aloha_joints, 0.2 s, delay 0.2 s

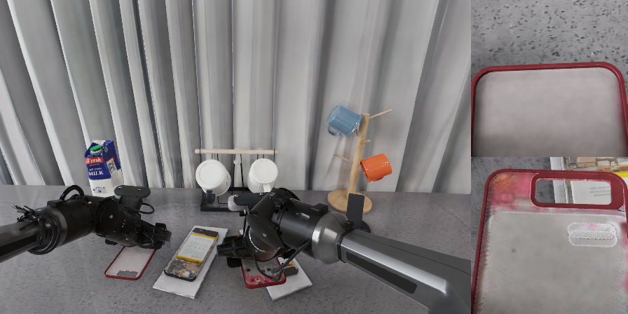R joints 37 114 -95 -21 48 36, 440 -49 82, 57 6 -82, 17 -98 5, 76. L joints -12 113 -85 1 27 -3, 517 205 57, 65 -9 -76, -14 -99 0, 75. Camera 5 -8 476, 92 0 -39, 0 -100 0
[-0.208, 1.977, -1.490, 0.019, 0.475, -0.048, 0.76, 0.640, 1.984, -1.657, -0.372, 0.844, 0.631, 0.76]

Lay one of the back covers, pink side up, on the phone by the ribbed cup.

[-0.208, 1.977, -1.490, 0.019, 0.475, -0.048, 0.70, 0.487, 2.061, -1.753, -0.185, 0.703, 0.317, 0.70]
